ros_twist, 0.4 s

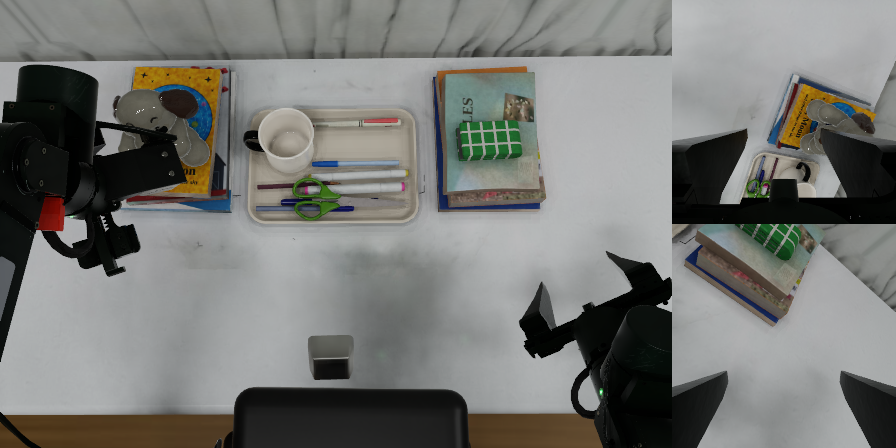R 287 -276 133, 76 -3 -65, 38 -78 49, 83. L 341 281 228, 19 16 -97, 91 35 24, 69. Camera 156 9 843, 26 2 -97, 2 -100 -1

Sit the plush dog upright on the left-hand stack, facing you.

right_twist: {linear: {x: 0.002, y: -0.001, z: 0.003}, angular: {x: -0.01, y: -0.01, z: 0.00}}
right_gripper: {position: 0.084}
left_twist: {linear: {x: -0.105, y: 0.031, z: -0.169}, angular: {x: -0.28, y: -0.02, z: 0.18}}
left_gripper: {position: 0.070}
